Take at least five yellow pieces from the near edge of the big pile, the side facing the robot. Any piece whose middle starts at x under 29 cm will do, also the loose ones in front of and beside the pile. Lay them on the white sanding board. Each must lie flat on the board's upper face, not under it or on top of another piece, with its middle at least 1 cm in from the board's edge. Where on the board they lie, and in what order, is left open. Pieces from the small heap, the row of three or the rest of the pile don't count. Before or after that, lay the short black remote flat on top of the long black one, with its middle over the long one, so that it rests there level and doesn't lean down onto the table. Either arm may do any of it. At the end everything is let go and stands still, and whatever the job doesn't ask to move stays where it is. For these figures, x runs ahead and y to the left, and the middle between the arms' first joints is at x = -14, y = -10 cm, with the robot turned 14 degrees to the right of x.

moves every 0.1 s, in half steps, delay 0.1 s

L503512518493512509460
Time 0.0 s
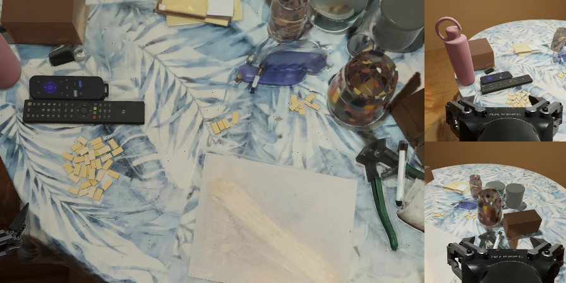C573 R591720295476550583596498529102e584681146 L419716298517556581596508474102e416673149

L509524535487524517460
L510526545485530519462
L509532543483528519481e367464595
L505532544485528519493e370448605
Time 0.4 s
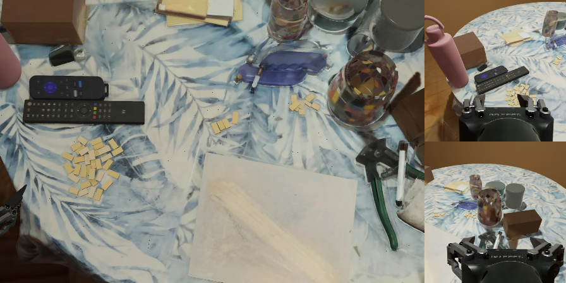C573 R591720295476550583596498529102e584681146 L422720305523565573589516458060e399672161

L507534540483528519500
L503534542483526519500
L507530544483528519500e410430631
L505532542483528519500e419410641
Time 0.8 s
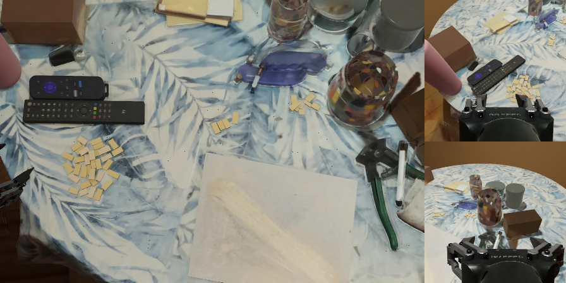C573 R591720295476550583596498529102e584681146 L425726314527575560576522439056e377661184

L501532542484528521500
L501534542484528521500
L500532546486528521500
L495532544484526523500
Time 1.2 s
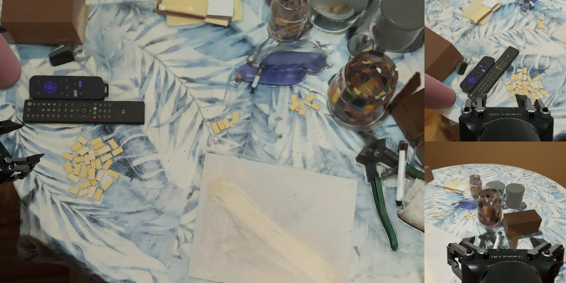C573 R591720295476550583596498529102e584681146 L428732323527585545558523422056e366640215

L491532543484526523500
L493534543484528523500e565402661
L497536542484528521500
L502530550486528521500
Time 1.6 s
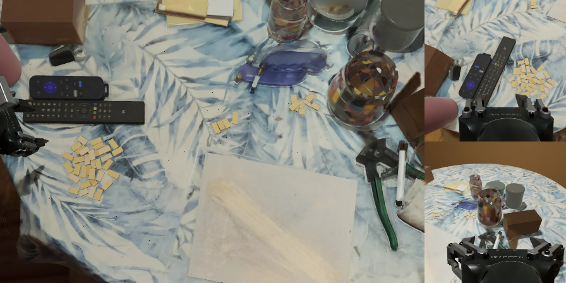C573 R591720295476550583596498529102e584681146 L430739331521593529537520409056e374612251

L502528550486526521500
L502528550486526521500
L502528552485528519500
L500528552485528519500
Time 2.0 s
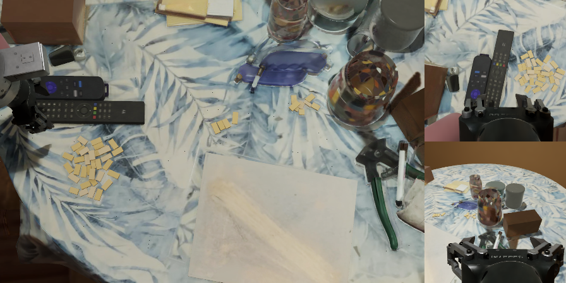C573 R591720295476550583596498529102e584681146 L432745339512598515515513402056e390607274

L498526552488526521500
L499514536493516513500
L500512530498506506500
L498514528
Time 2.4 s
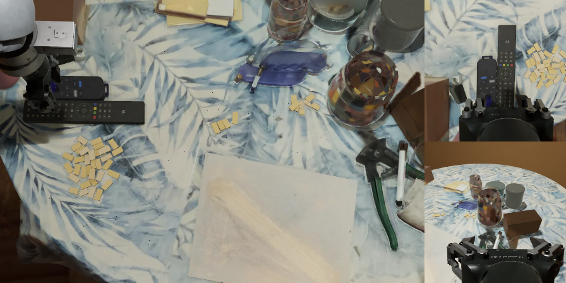C573 R591720295476550583596498529102e584681146 L433750347503600506499506400056e405609287

L506516526498504502500
L502510524
L502508520
L501506516
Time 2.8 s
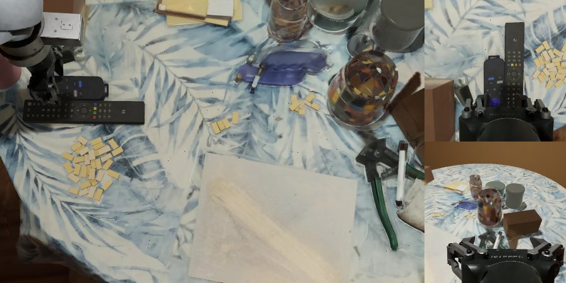C573 R591720295476550583596498529102e584681146 L434753351502600505497505400056e409612291

L505506512500502502500
L503506512
L503506510
L501506510498502500500
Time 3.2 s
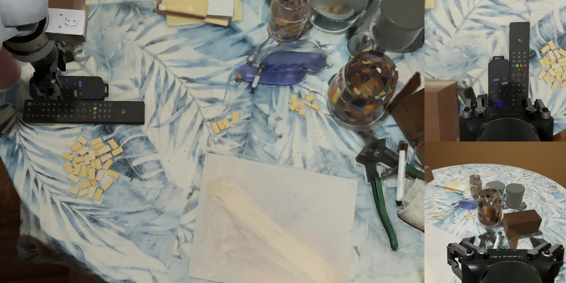C573 R591720295476550583596498529102e584681146 L434754354501600505496505400056e411614292

L503504508
L501502508
hold
hold
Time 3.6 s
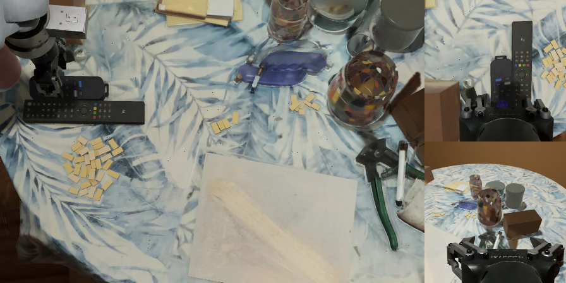C573 R591720295476550583596498529102e584681146 L434755355501600504496504400056e412615293

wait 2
L504506500
L504514500
L502516500
L502512502
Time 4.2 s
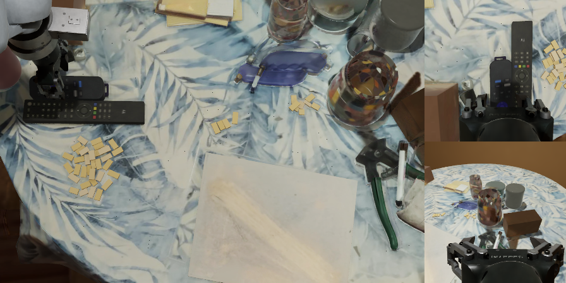C573 R591720295476550583596498529102e584681146 L435756354501600504495504400056e413616294

L502510502
L504512502
L504512502
L504508502500502500500
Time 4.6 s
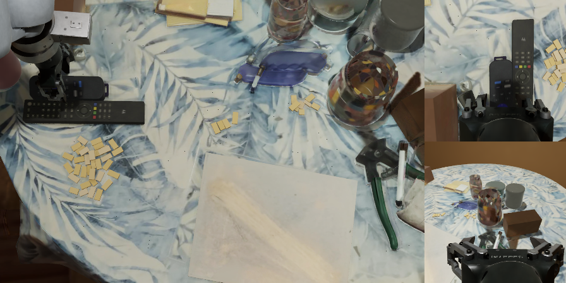C573 R591720295476550583596498529102e584681146 L435759354501600504495504400056e413618294

hold
hold
hold
hold
L500502500502500500475
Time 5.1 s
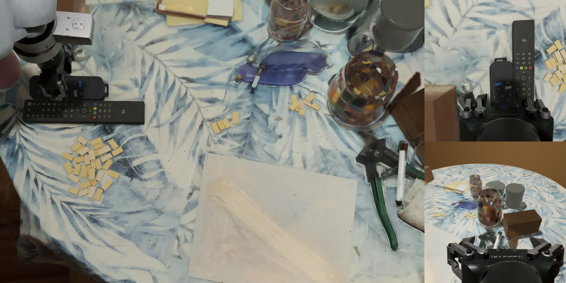C573 R591720295476550583596498529102e584681146 L435759355501600504495504400056e414618295

L500502500502500500475
L498502498500500500481
L498502496498500500486
L498502496498500500486
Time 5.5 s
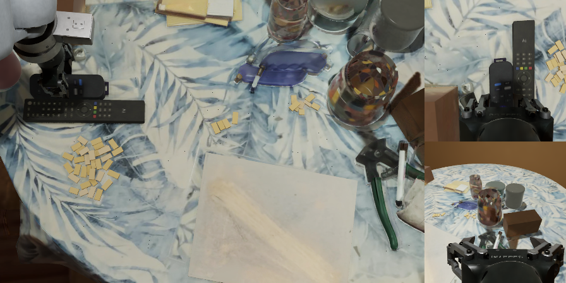C573 R591720295476550583596498529102e584681146 L436759355501600505494505400045e413618295

L498502496500500500486
L498476498
L498450500
L501456508
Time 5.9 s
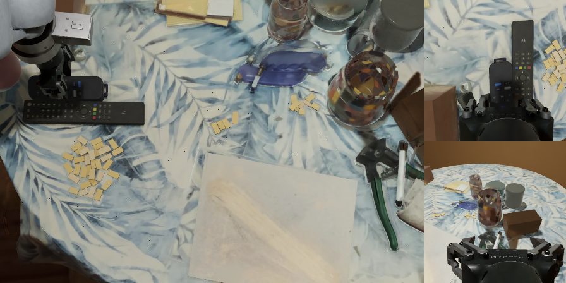C573 R591720295476550583596498529102e584681146 L435757354501600504494504400045e413617294

L501482508
hold
hold
L500496502
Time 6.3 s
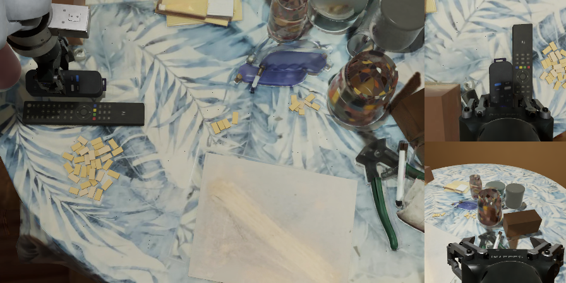C573 R591720295476550583596498529102e584681146 L435753355501600504494504400045e412614293

L500496502
L500496504
L498496504
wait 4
L503500482
L507500463500498500490
L507502467
L510504469
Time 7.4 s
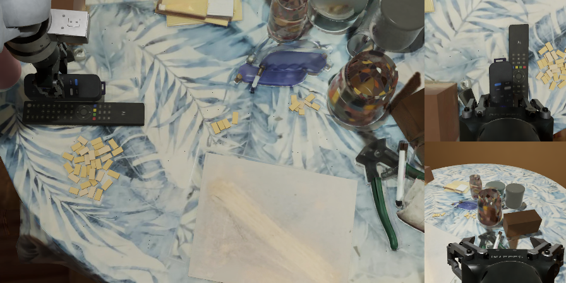C573 R591720295476550583596498529102e584681146 L436753352501600505495505400045e410612292

L508502473500498500490
L508502469
L506502477
L505506484
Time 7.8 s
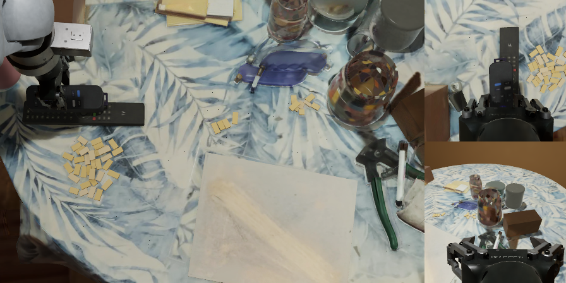C573 R591720295476550583596498529102e584681146 L437753347501600505496505400045e409611290

L503508486
L503510486
L503510486
L503510488500498500490
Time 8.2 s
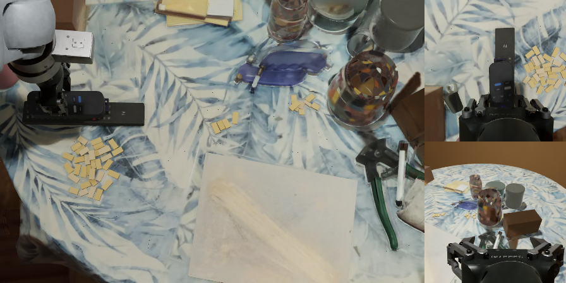C573 R591720295476550583596498529102e584681146 L437754345501600505496505400045e408611290

L503510486
L503508490
L504504494
L502502496
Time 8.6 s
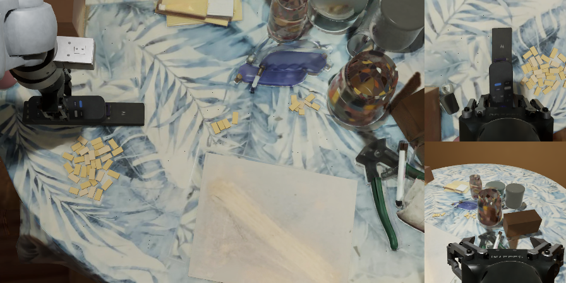C573 R591720295476550583596498529102e584681146 L437755343501600505497505400045e407611290

L502502496
L502502498
L502502498
L502502498
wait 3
L502502498498500500514
L502502498498500500510
L500500500500500500508
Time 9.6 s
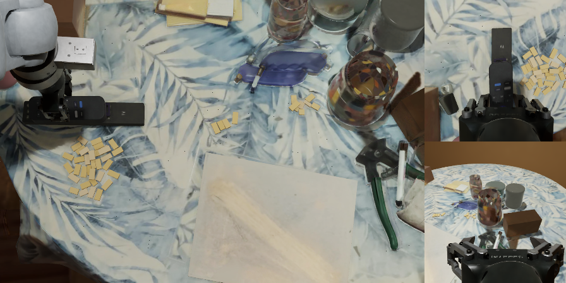C573 R591720295476550583596498529102e584681146 L437756343501600504497504400050e408612290

L498498504
hold
hold
hold
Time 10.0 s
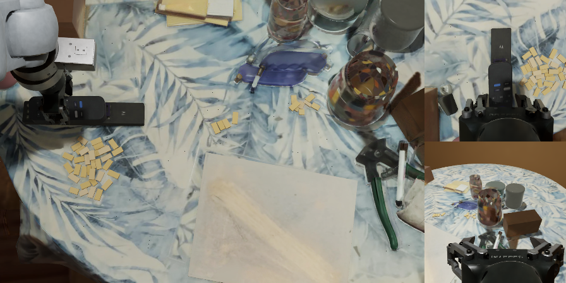C573 R591720295476550583596498529102e584681146 L438756343501600505497505400054e408611290

L500480500
L500460500
L500468502
L498490498
L498502494
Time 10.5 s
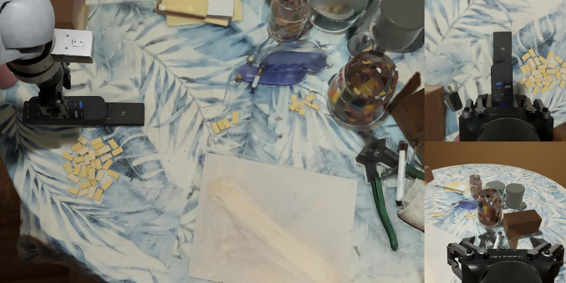C573 R591720295476550583596498529102e584681146 L438750344501600505497505400054e407608288

L498502496
hold
hold
L499502468500508500466
L503504440500516500466
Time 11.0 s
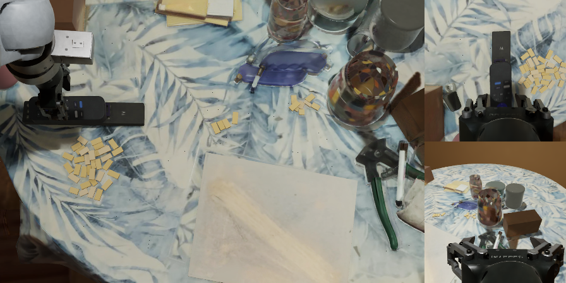C573 R591720295476550583596498529102e584681146 L438750342501600505496505400050e406608288

L507504435498516498474
L511506433498516498492
L509506431500518500500
L509506435498516500500
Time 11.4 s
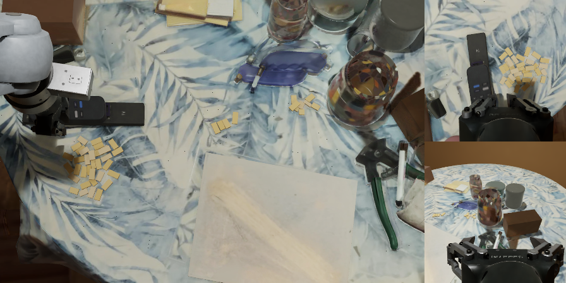C573 R591720295476550583596498529102e584681146 L438751330501600505485505401021e403605285

L509510435498516500500
L507514439500516500500
L507516437498514498500
L505508463500508498500
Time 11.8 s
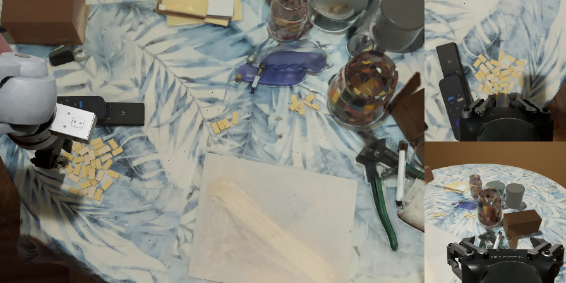C573 R591720295476550583596498529102e584681146 L439754318501600504474504404021e401604282

L504510476500506500500
L504514478
L504516474500504500500
L502512478
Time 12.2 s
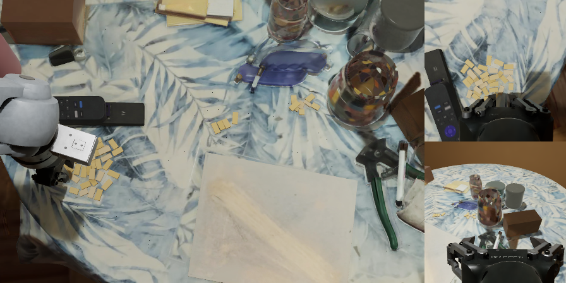C573 R591720295476550583596498529102e584681146 L440756312502600504470505405021e400604282

L501510482
L501510486500502500500
L501508488
L501508490
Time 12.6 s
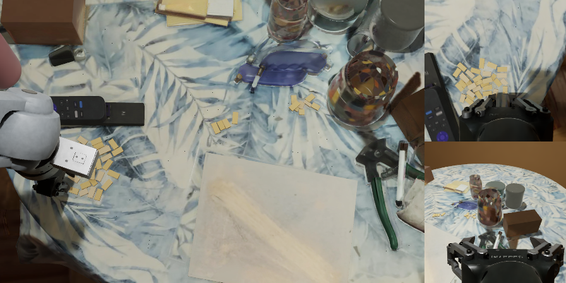C573 R591720295476550583596498529102e584681146 L440758309502600504468505405021e399605282

L501508490500502500500
L501508490
L501504492
hold
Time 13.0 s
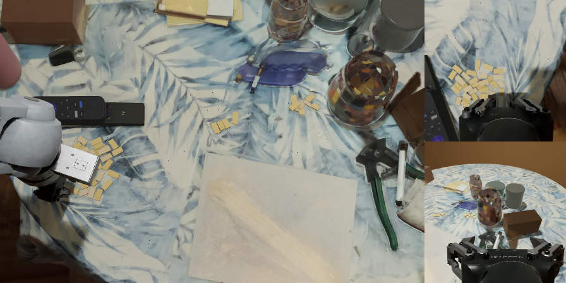C573 R591720295476550583596498529102e584681146 L441759307502600504467505406021e399606282

hold
hold
hold
L500506502
L500512500
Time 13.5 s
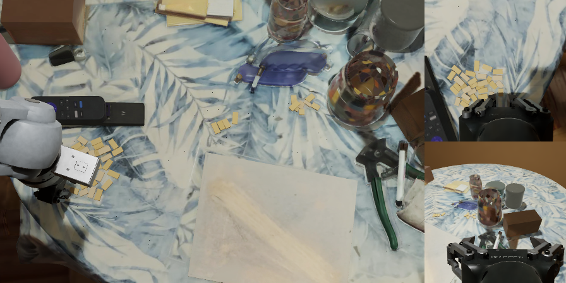C573 R591720295476550583596498529102e584681146 L441760307502600504467505406021e399606282

L500510502
L502506504
L504508506
L502508504
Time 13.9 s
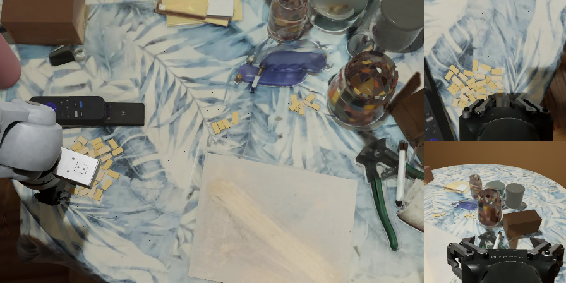C573 R591720295476550583596498529102e584681146 L440761306502600504468504405021e399608283

L502506504
L502506504
L504508502
L504506502e511500509
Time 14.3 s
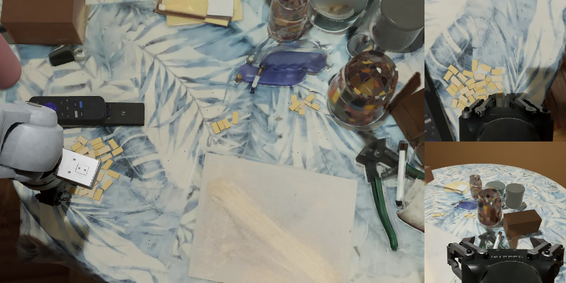C573 R591720295476550583596498529102e584681146 L440763307502600504468504405020e400609284

L502506502e511500507
L502506500
L502502500
hold
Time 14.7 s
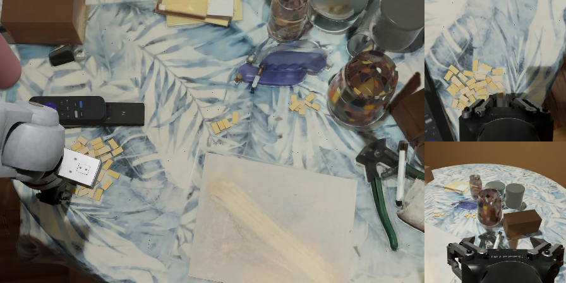C573 R591720295476550583596498529102e584681146 L440763307501600504468504406019e401608284

hold
hold
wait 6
L502502500500500498482
L502502500500500498482
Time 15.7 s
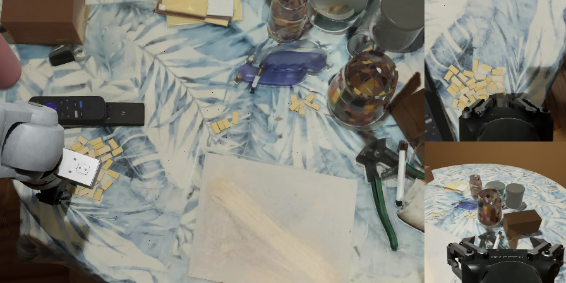C573 R591720295476550583596498529102e584681146 L440763307502600504467505406016e400608284

L500502500500500500489
L500502500500500500493
L500502500500500500493
L500500500500500500493
L500470500
L500438500
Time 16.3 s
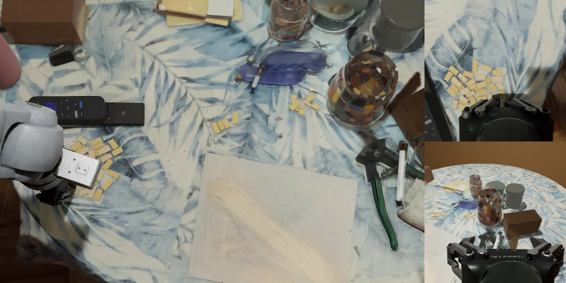C573 R591720295476550583596498529102e584681146 L440762307502600504468505406009e400608283

L504452502
L504484498
L500500494
hold
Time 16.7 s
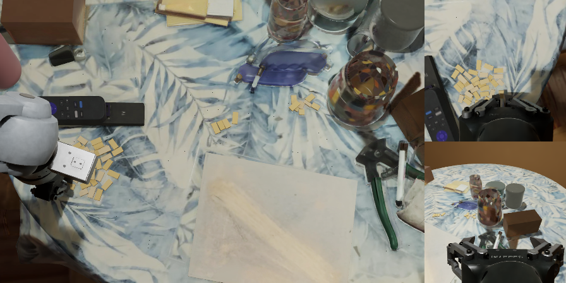C573 R591720295476550583596498529102e584681146 L441755307502600505467505406009e399603281

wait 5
L530494496500492500493
L559488489500484500493
L575486490500486498493
L573492488500486498493
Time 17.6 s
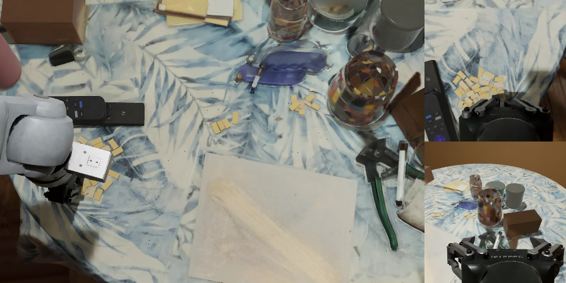C573 R591720295476550583596498529102e584681146 L447754306501600504475504403009e401604282

L573498488500484500493e547502534
L573500486500484500493e557498540
L571500490502486502493
L571502488500484500493
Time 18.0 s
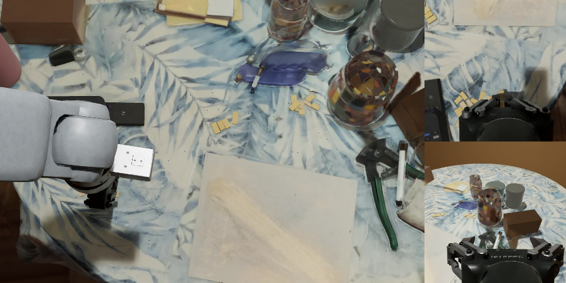C573 R591720295476550583596498529102e584681146 L461753303501600504488504401009e409605288

L575500488500484498493e551510530
L574500492502484500493e561502531
L572498494502486500493
L569500491500484500493
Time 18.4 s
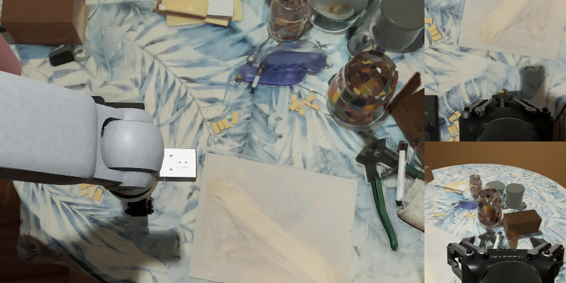C573 R591720295476550583596498529102e584681146 L475753301501600504501504400009e418607294

L572502492502484500493e574498526
L574504494502484500493e580498524
L568504495502484500493
L542502501502492500493
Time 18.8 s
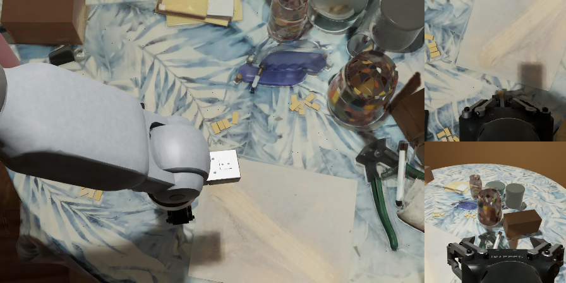C573 R591720295476550583596498529102e584681146 L489754298500600504514504401009e431608299

L532512499500494500493e557492510
L530522500500490500493e569492509
L528522504504492502493
L520518502502492502493
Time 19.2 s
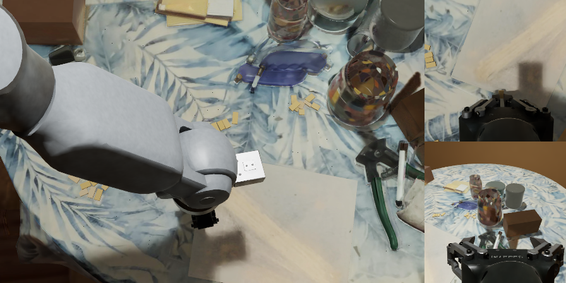C573 R591720295476550583596498529102e584681146 L496756297500600504520504402009e441608301

L522514498
L520512502502496500493e530502504
L516510501e528500502
L510508501500498500493
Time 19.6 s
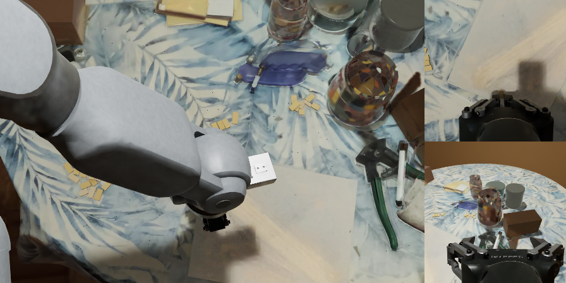C573 R591720295476550583596498529102e584681146 L500759297500600504524504403009e446610302

L504510504
L504512502
L502512502
L502510502
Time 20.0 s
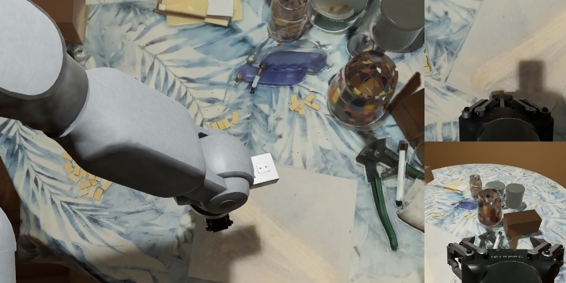C573 R591720295476550583596498529102e584681146 L501761297500600504525504403009e447612302

L500506502
hold
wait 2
L502502502502500500514
L502500500502500500511
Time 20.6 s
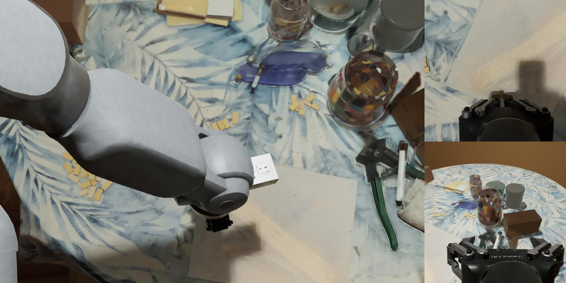C573 R591720295476550583596498529102e584681146 L501762297500600504525504403009e448612302

L500500498500500500508
hold
hold
hold
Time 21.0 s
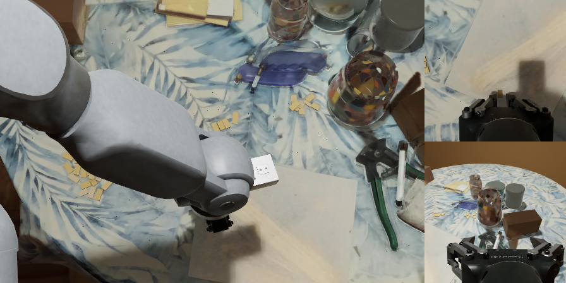C573 R591720295476550583596498529102e584681146 L501762297500600504525504403018e448612302

hold
L500488502
L500476502
L471458508500486500500
L439448515500470500500
L423466522500468500500
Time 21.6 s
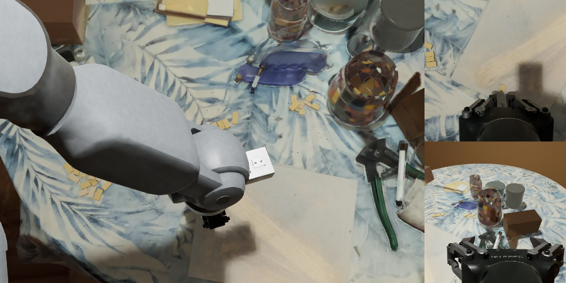C573 R591720295476550583596498529102e584681146 L497756298499600504532504405018e443608301

L427488518500474500500
L435496513498478500500e471472484
L435496515500476500500e479468484
L431498519500476500500
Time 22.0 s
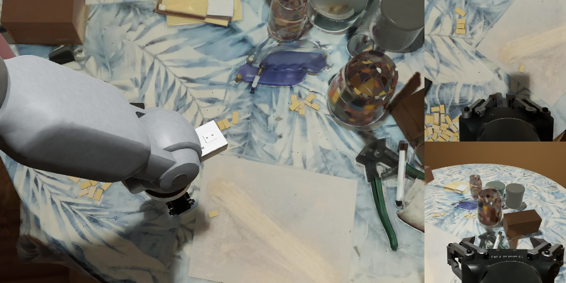C573 R591720295476550583596498529102e584681146 L482753303499600504549504413018e432602297

L433500515500478500500
L435500517500476500500
L433500519500474500500e481480485
L435502519500476500500e491478487
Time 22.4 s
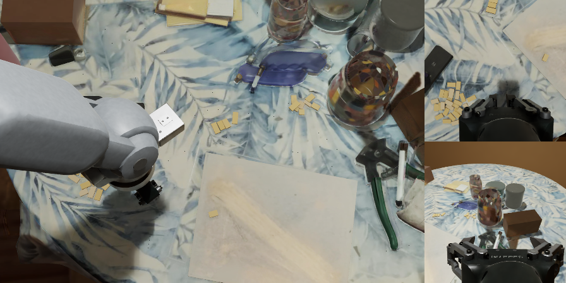C573 R591720295476550583596498529102e584681146 L468753306498600504563504423018e424599293

L439510521500482502500
L447518516500486500500
L455518516500488500500
L465514511500490500500e502500500
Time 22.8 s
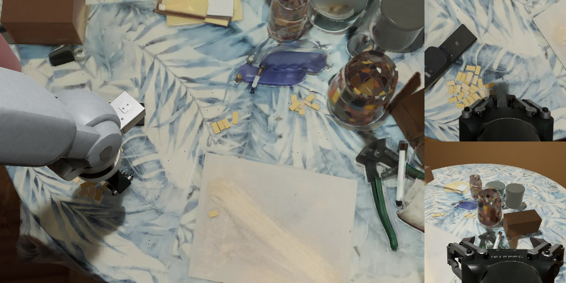C573 R591720295476550583596498529102e584681146 L457755309497600503572504431018e421598292

L477510508500494500500e512496503
L488512505
L496516504
L500518500
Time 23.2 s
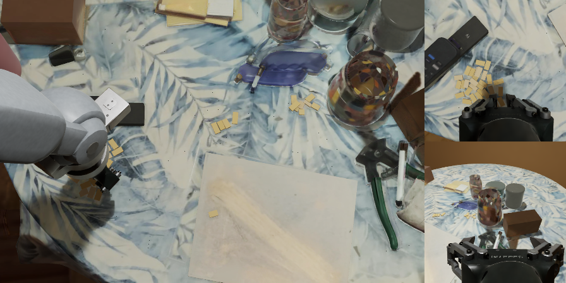C573 R591720295476550583596498529102e584681146 L452758311497600503575504433018e422599292

L500516502
L502510502e519502507
L502508502e519500507
L500508500
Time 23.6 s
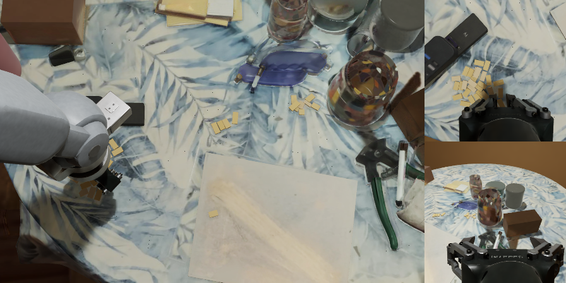C573 R591720295476550583596498529102e584681146 L453760310497600503574504433018e423601294

L498508500
L500506500
L500506502
L500508500
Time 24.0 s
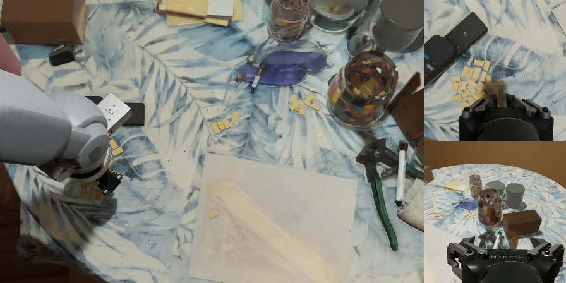C573 R591720295476550583596498529102e584681146 L452762311497600503575504433018e424601294

L502504500
hold
hold
hold
L500500502500500500482
